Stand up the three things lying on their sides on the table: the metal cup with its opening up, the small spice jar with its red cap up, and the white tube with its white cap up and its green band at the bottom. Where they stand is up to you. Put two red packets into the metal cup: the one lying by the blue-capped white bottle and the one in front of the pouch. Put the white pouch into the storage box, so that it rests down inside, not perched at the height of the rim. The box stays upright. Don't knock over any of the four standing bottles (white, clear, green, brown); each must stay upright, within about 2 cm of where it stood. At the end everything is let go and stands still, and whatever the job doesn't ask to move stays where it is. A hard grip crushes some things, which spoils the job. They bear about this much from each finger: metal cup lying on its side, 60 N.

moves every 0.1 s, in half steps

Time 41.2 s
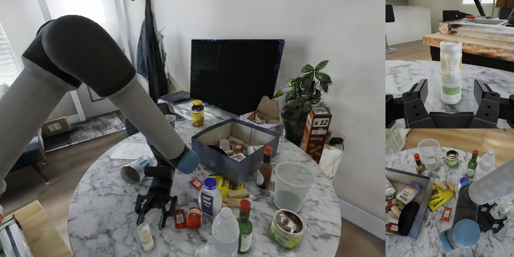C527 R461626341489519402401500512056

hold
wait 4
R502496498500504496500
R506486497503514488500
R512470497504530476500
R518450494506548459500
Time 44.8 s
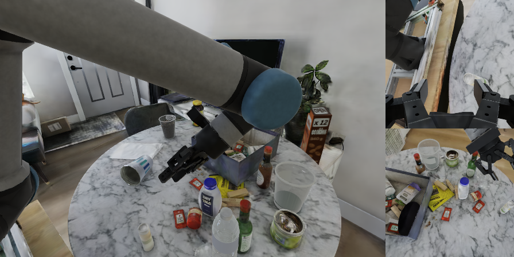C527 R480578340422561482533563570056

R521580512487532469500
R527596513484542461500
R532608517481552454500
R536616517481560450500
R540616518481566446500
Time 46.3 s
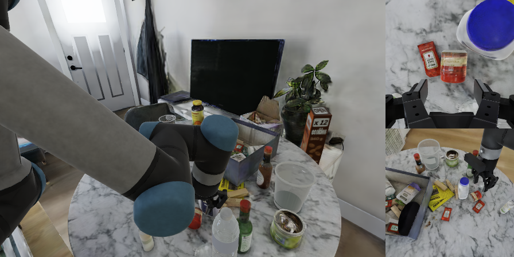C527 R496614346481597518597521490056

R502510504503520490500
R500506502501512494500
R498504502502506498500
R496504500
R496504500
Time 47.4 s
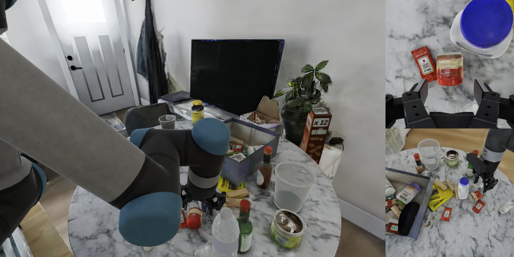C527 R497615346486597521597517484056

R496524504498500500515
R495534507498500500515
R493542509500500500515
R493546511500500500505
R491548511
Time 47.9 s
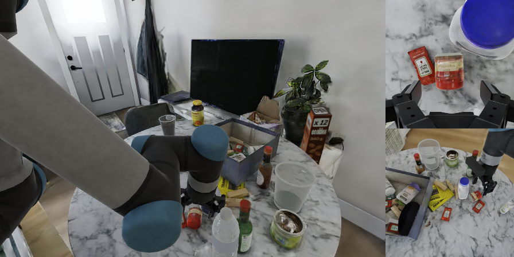C527 R496620347486597520597517483071

R491548513
R491548513
R491548513
R491550513
R491544513
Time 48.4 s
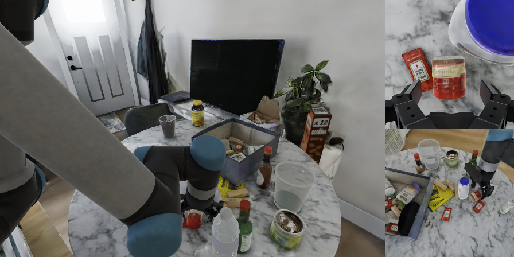C527 R495627348486597520597517483071

R493538511
R493530511
R495522509
R495518507
R496512504500498500460
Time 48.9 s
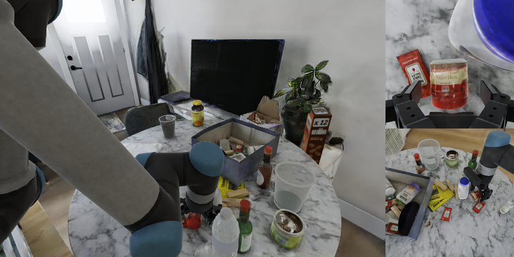C527 R494631349486597520597517483071

R496508504500498500460
R498504504500498500460
R498502504
R498502504500498500460
R498502504500500500460
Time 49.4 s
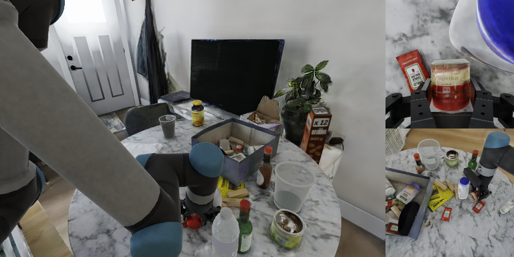C527 R494632350486597520597517483043

R498500502500500500460
R498500502500500500460
R498500500500500500460
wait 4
R500488498
R502476496
R505464493
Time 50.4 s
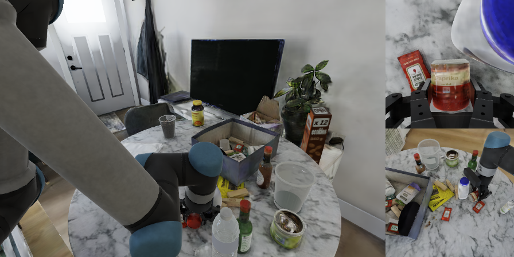C527 R494631350486597520597517483043

R507456491
R511450489
R513448489
R513448487
R515446486
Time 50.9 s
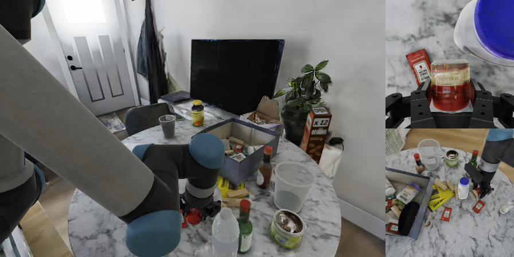C527 R494625349486597520597518484043

R513456489
R511468491
R509478493
R509486493
R510490495
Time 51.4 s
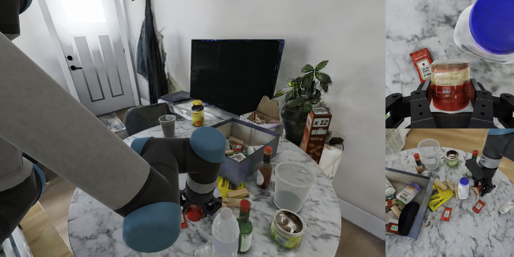C527 R495621348486597520597518484043

R508492495
R508494495
R506496495
R504498498
hold
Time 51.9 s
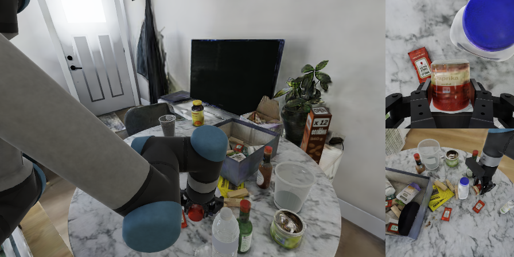C527 R496620347487597520597517483043

hold
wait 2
R493498491486494499490
R490496483470490499490
R485494473457486496490
R483494468447482495490
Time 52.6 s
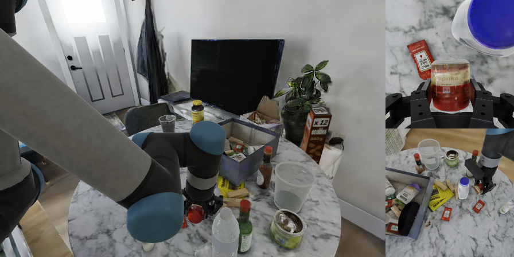C527 R495620345487599510598515485043

R483494466443480496490
R482494464441480494490
R482496464439480494490
R482498462439480494490
R480500462439478494490
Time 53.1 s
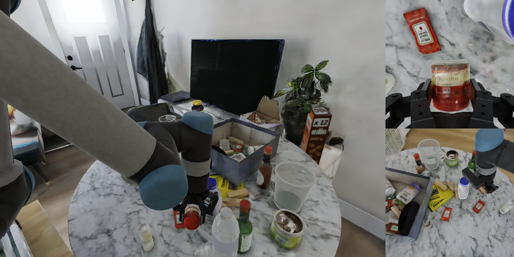C527 R493619339490597479599508491043

R480500462439478496490
R480502464439478496490
R482504464439478496490
R482506464439480494490
R482508464439480494490
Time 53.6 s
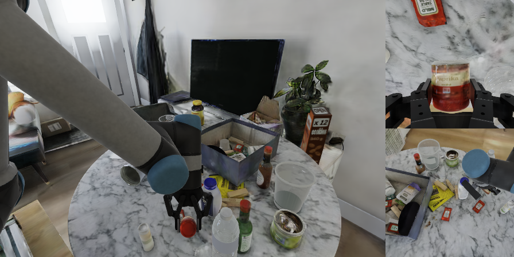C527 R490619333496586449600504500043

R483510466441480494490
R483510468443480496490
R486510475453484497490
R488510477457484496490
R488510481459486496490
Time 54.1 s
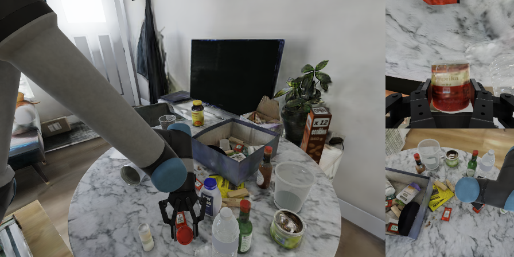C527 R488620328504569428600503508043

R490512481461486496490
R491510487470488497490
R493510489472490499490
R493512491474490499490
R493512491474490499490
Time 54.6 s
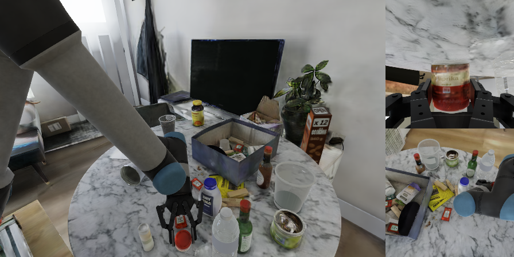C527 R487621326510556418599503514043

R493512491474490499490
R493512491478492498490
R493512493482494500490
R495512494488496499490
R496512496492496499490
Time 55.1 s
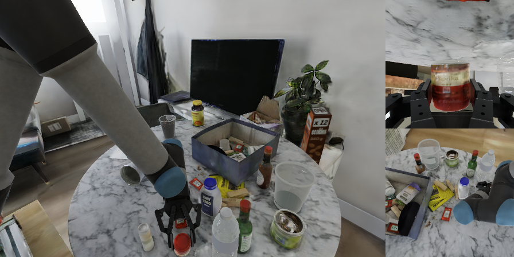C527 R487622324513547413599504517043

R496512498494496501490
R496512498
R496512498496498500490
R494512499
R494512499496498500490
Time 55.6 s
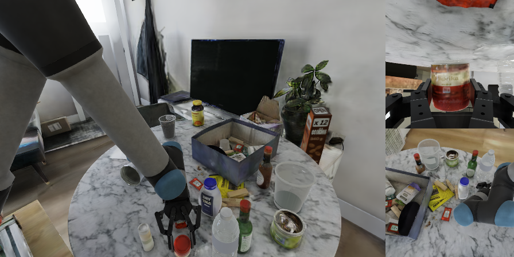C527 R487624324514545412598504518043

R494512499
R494512499
R496512498496498500490
R496512498
R496512498496498500490
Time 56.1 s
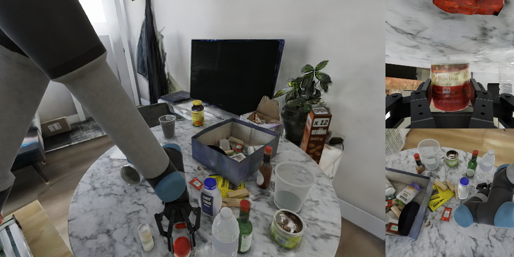C527 R486625324514544411598504518043

R496510498
R496508500
R496506500
R496506500
R496504500
R496504500
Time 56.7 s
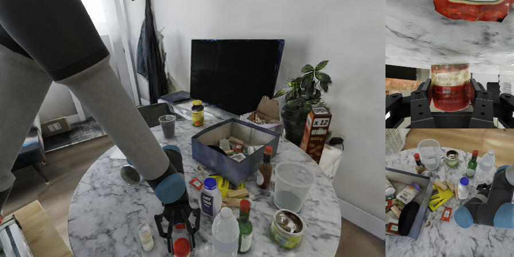C527 R486626323515543411598505519043

R496504500
hold
hold
hold
hold
hold
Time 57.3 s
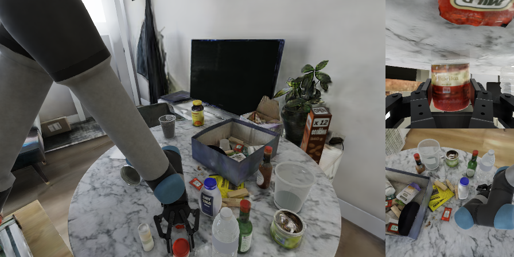C527 R486626324515542411598505519043

R502498500498500498528
R502498500498500498528
R502498500498500500528
R502498502500500500528
R502500502500500500526
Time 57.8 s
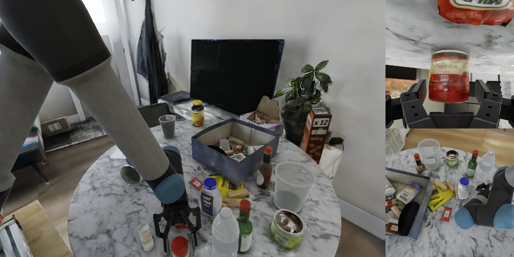C527 R486626323515542410598505519065

R500500502500500500511
hold
hold
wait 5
R499490506
R497480512
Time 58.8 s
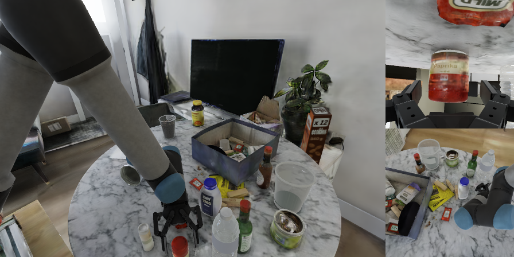C527 R486626324515542410598505519071

R498470518
R498462522
R498458524
R497456526
R498462522
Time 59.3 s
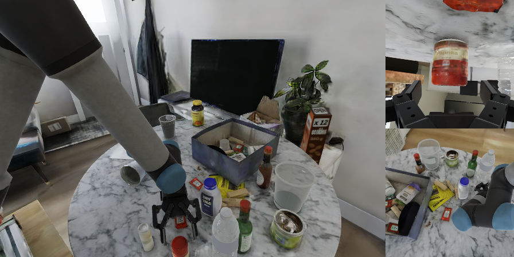C527 R485621327515542410598505519071

R498462522
R498460524
R498458524
R499456526
R497454528
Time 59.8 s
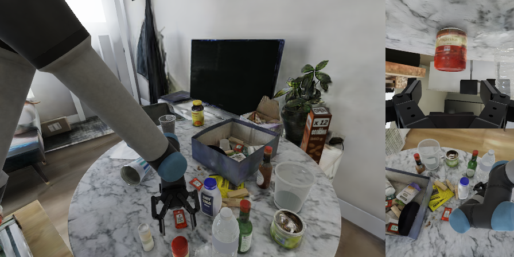C527 R484616330515541410598505519071

R497454528
R498460524
R500470516
R501480510
R501488506
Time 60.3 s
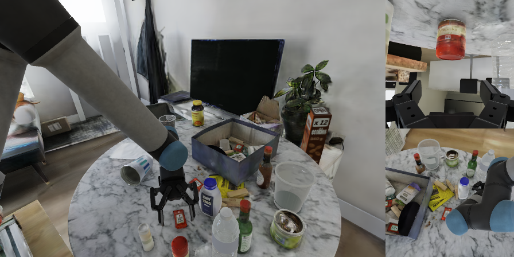C527 R484611333515541410598505519071

R500492504
R500494502
R502496502
hold
hold
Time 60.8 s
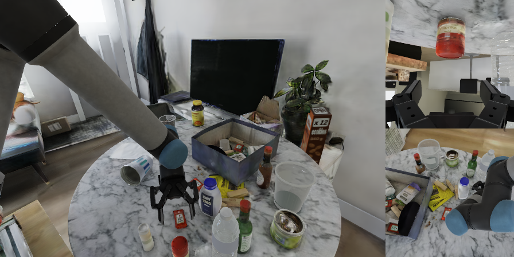C527 R484610334515542410598505519071

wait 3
R496502504502500498500
R485504515509500491500
R469510537518502480500
R450516561531502467500
R428522585544504456500
R408526607559504446500
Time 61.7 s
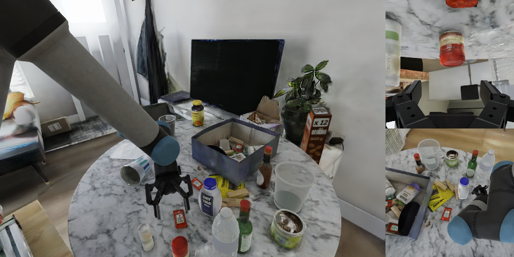C527 R479612340520550416598490518071

R390528627573506441500
R371526643585506439500
R356522655595506442500
R341514660603506448500
R329504661610506457500
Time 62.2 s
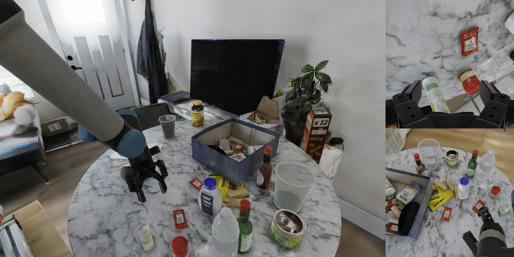C527 R460615362537573442590456502071

R320492656611506467500
R317482644610504477500
R318472628605502486500
R326466609596500493500
R342462588582498500500
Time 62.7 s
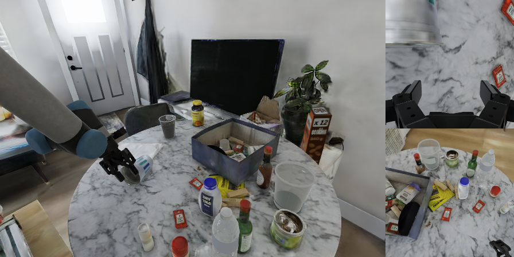C527 R434613383547587487583451473071

R366464567567498504500
R400472546549498505500
R434482527532498503500
R461490512518498502500
R478496504508498501500
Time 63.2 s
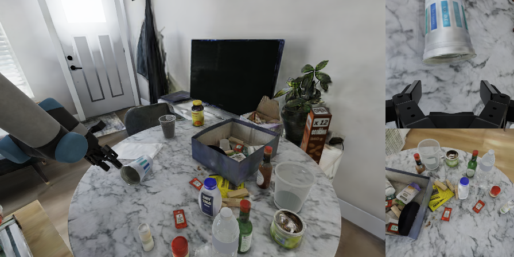C527 R420609391546588510584460463071

R490500499
R494502499
R496502498
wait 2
R498506504504502500500
R494514517512502495500
R485528532521504490500
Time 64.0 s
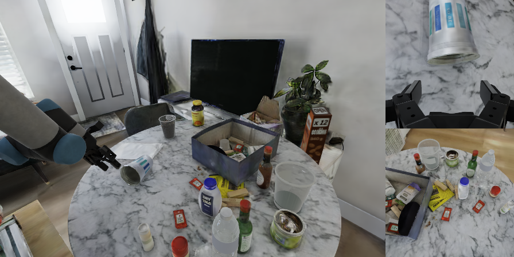C527 R419609391546588512584461462071

R474540545531506487500
R466546547539508484500
R464546544539508486500
R469538533533506489500
R478526520523504492500
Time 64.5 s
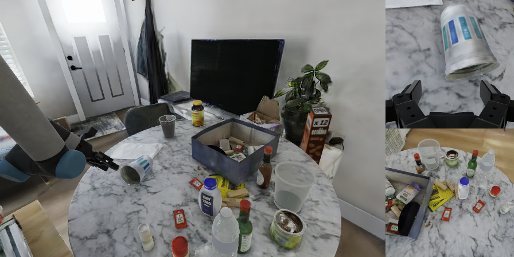C527 R415615398552582525580463454071

R487516509514502495500
R492510505508502497500
R498506500
hold
hold
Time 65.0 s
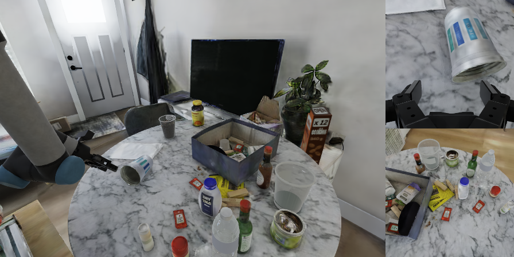C527 R413616399554579529579464450071

hold
hold
hold
hold
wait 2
R508508503500498500469
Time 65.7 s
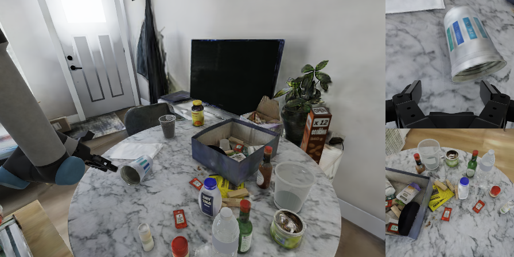C527 R413617399554579529579464450071

R515518505500496500469
R523526506500494500469
R527532505500492500490
R529536505500492500480
R524530504500494500494
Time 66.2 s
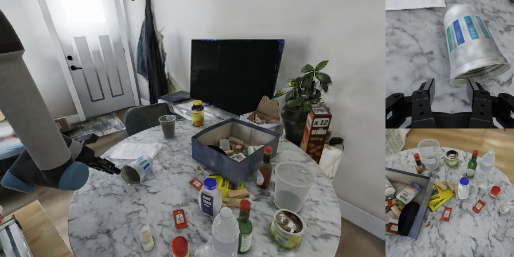C527 R416620399554579531580464452040

R523530506
R523532510
R523534514
R526536516
R526536516
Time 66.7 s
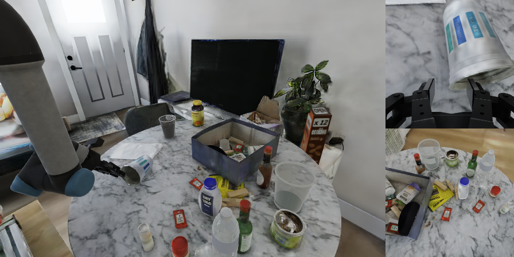C527 R419625401553579531581464454040

R524534516
R521530514
R517524512
R515518509
R511514507
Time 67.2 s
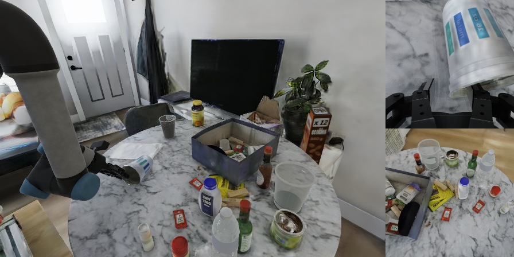C527 R422630402553579531581464454040

R509508505500500500460
R505504506500500500460
R504502504500500500460
R502502504
R502502502500500500471
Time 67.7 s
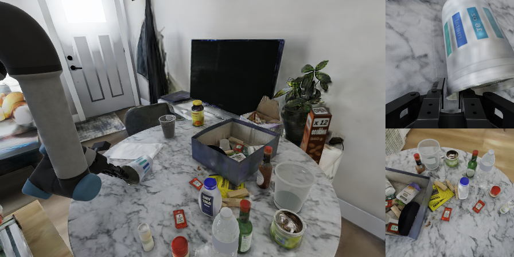C527 R423630403553579531581464454013

R502500502500500500485
R500500500500500500488
R500502500500500500488
R500502500500500500488
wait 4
R496490496
R493478495
R489468493
R487458491
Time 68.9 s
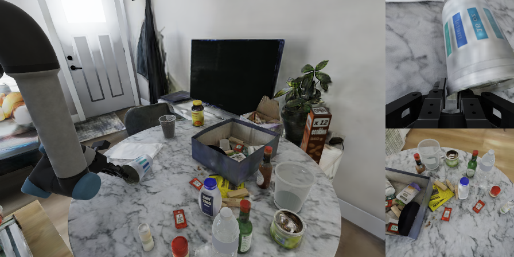C527 R423629403553579531581464454012

R485454491
R485452491
R487462493
R489472495
R494482497
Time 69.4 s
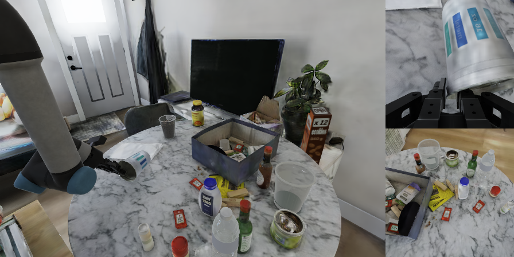C527 R421623402553579531581464454012

R496490498
R496494500
R496496500
R496496500
hold
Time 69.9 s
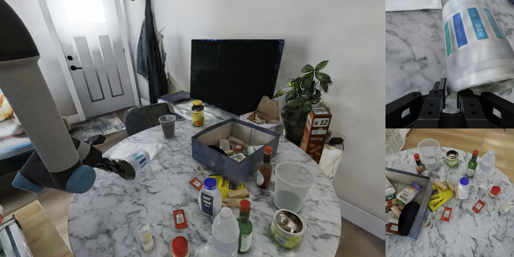C527 R421622401553579531581464454012

hold
hold
hold
R502494498497510512490
R503486494492522525490
R505480491489532535490
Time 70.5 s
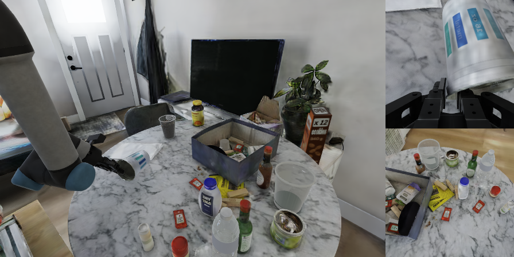C527 R420622401551581529581466451012

R507474491488540541490
R507472489486542546490
R507470489487544548490
R507470487485546548490
R507468487485546548490
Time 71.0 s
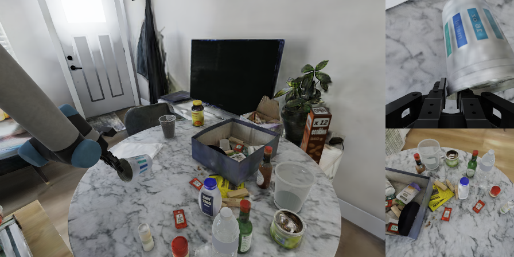C527 R421618400537592515576479438012

R507468487485548548490
R509468487485548548490
R509468487487548548490
R511468487487546548490
R511470487487546548490
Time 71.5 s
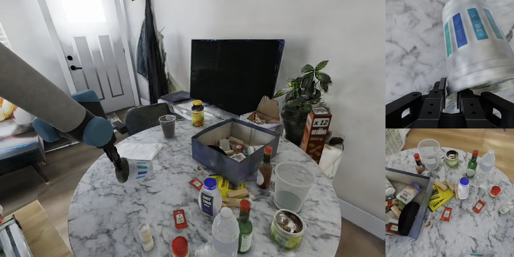C527 R421614397513599499561491421012

R511470487487546550490
R511470485487546550490
R513470485487548550490
R513470485485548548490
R515472485485548548490
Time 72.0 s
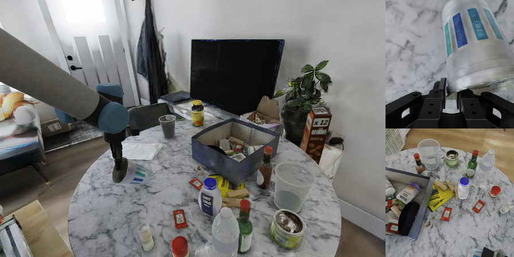C527 R422610394486599491542498409012

R515472485485548548490
R517474484487546548490
R516478482487546548490
R518480482487546550490
R518482480485548550490
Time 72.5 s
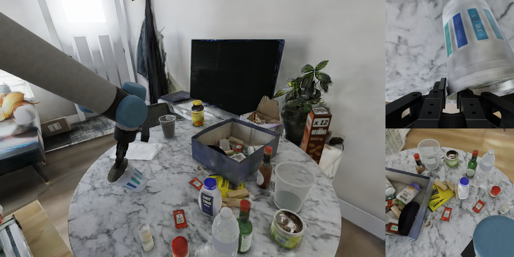C527 R424606392460591490520498402011

R520484480485548550490
R520486480485548548490
R520490480487546548490
R519494484490536537490
R517496486489534535490
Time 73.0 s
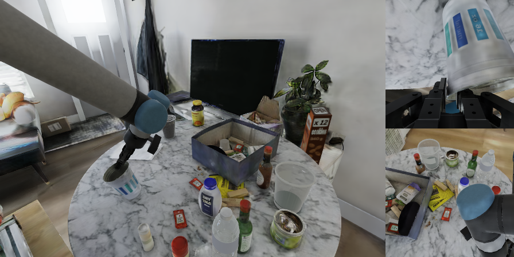C527 R426604388438578495498493400011

R517498486491532533490
R517500488491530531490
R517502488491530529490
R515504488493528527490
R515506490493526527490
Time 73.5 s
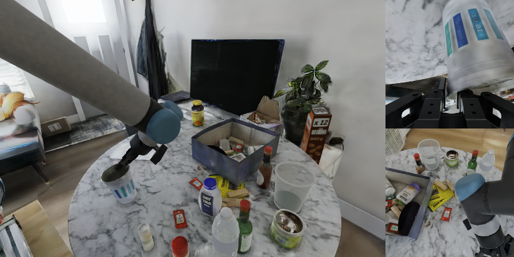C527 R428604386427568502485487402011

R513506491492524525490
R512506495496518518490
R510506495495514515490
R510508497497510508490
R510508497499508506490
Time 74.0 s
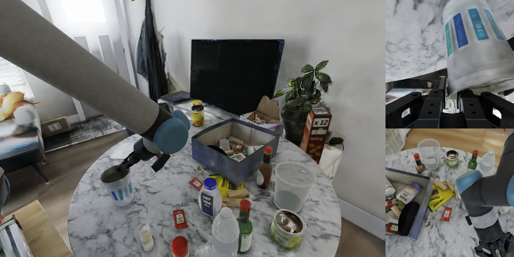C527 R429604385421561506478482404011

R510510497498506504490
R508510497500506504490
R506510497500504504490
R506510497
R506510497500504504490
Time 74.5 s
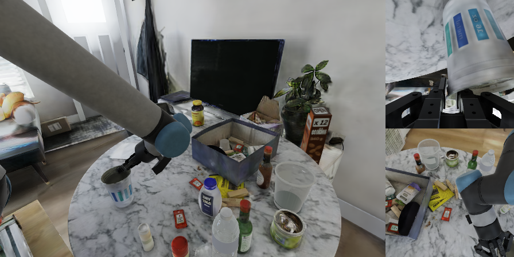C527 R429605385420560508477481405011

R506510497
R506510497498504504490
R506512497498504504490
R506512497498504504490
R506510497498504504490
